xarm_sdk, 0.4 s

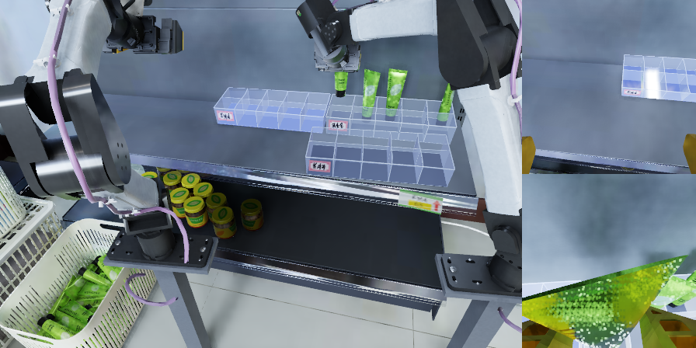R 473 -31 636, 82 -18 -54, -19 -98 5, 37. L 278 356 763, 84 0 -54, 0 -100 -1, 93. Camera -416 1 1016, 75 17 -64, 16 -98 -8
right.set_servo_cartesian([472.9, -30.7, 635.8, 174.8, -57.4, -6.3])
right.set_gripper_position(341)
left.set_servo_cartesian([277.8, 356.0, 763.3, -178.7, -57.3, -1.3])
left.set_gripper_position(850)

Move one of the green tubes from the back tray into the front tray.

right.set_servo_cartesian([428.1, -8.0, 654.1, 182.2, -60.6, -3.1])
right.set_gripper_position(0)
left.set_servo_cartesian([277.8, 356.0, 763.6, -178.7, -57.3, -1.3])
